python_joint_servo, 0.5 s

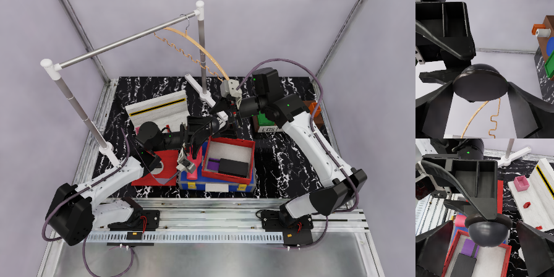R joints 29 84 93 -44 -62 -35, 233 -8 352, -8 96 -28, 99 10 5, 85. L joints -36 66 38 37 50 84, 232 8 328, 7 -99 10, 4 -10 -99, 68. Camera -171 12 947, 50 0 -86, 0 -100 0
right.servo_j([0.505, 1.469, 1.627, -0.773, -1.078, -0.609])
right.gripper.move(0.085)
left.servo_j([-0.630, 1.154, 0.664, 0.651, 0.870, 1.463])
left.gripper.move(0.068)

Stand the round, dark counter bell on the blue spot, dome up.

right.servo_j([0.526, 1.460, 1.576, -0.710, -1.024, -0.571])
right.gripper.move(0.086)
left.gripper.move(0.055)
